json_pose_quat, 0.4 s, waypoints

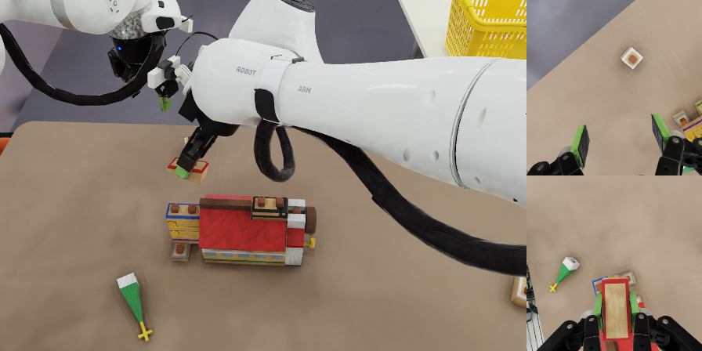R 497 125 190, -11 49 -86, 93 -25 -26, 32. L 678 230 179, 0 0 -100, -46 -89 0, 76. Camera 12 -32 778, 62 3 -78, 4 -100 0
{"right": {"position": [0.497, 0.125, 0.190], "rotation": [0.239, -0.784, -0.564, -0.103], "gripper": 0.032}, "left": {"position": [0.678, 0.230, 0.179], "rotation": [0.000, -0.972, 0.235, 0.001], "gripper": 0.076}}

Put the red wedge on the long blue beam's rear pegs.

{"right": {"position": [0.468, 0.136, 0.181], "rotation": [0.140, -0.734, -0.656, -0.101], "gripper": 0.000}, "left": {"position": [0.678, 0.231, 0.179], "rotation": [0.002, -0.972, 0.234, 0.002], "gripper": 0.075}}
